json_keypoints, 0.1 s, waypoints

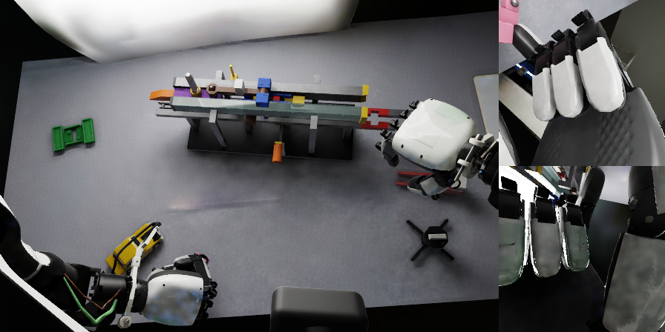R 344 -139 167, -45 54 -72, -73 -68 -6, 29, tips 48 101 69, 50 47 74, 23 76 8, 36 74 -7, 49 74 -22. L 162 217 52, 1 -1 -100, -21 -98 1, 15, tips 27 -99 62, 26 -57 65, 13 -81 2, 28 -79 -10, 44 -78 -23. Camera 142 22 852, 28 12 -95, 7 -99 -11
{"right": {"points": [398.1, -203.5, 253.0, 362.3, -122.4, 168.6, 326.5, -155.9, 165.8], "thumb": [47.8, 100.7, 69.3], "index": [50.2, 46.9, 73.9], "middle": [23.2, 75.7, 8.3], "ring": [35.7, 74.4, -7.2], "little": [48.9, 74.5, -22.2]}, "left": {"points": [160.2, 217.6, 172.3, 158.2, 199.6, 52.4, 165.6, 233.7, 52.2], "thumb": [27.1, -98.7, 62.0], "index": [26.0, -57.1, 64.9], "middle": [12.8, -80.7, 2.5], "ring": [28.3, -79.3, -10.3], "little": [44.1, -78.0, -23.0]}}

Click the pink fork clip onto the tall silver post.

{"right": {"points": [398.5, -203.3, 252.9, 364.3, -120.2, 168.7, 324.3, -158.0, 165.7], "thumb": [47.9, 99.4, 69.0], "index": [50.1, 48.2, 73.5]}, "left": {"points": [193.5, 219.6, 187.5, 193.7, 209.8, 67.5, 197.7, 229.4, 67.6], "thumb": [27.1, -99.8, 62.2], "index": [26.0, -56.3, 65.1], "ring": [28.4, -79.3, -10.2]}}
